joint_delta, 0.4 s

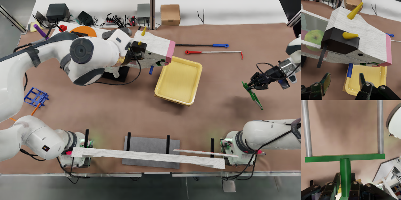R joints -8 -7 -24 -144 26 101 58, 310 -578 191, -23 67 -71, -94 5 35, 20. L joints -35 -25 -18 -135 13 146 -63, 358 88 431, 49 -34 -80, -7 -93 35, 53. Camera -85 10 1040, 35 2 -94, 0 -100 -2

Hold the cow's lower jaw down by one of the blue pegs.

R521543521540599439629480 L603522369421681643358499
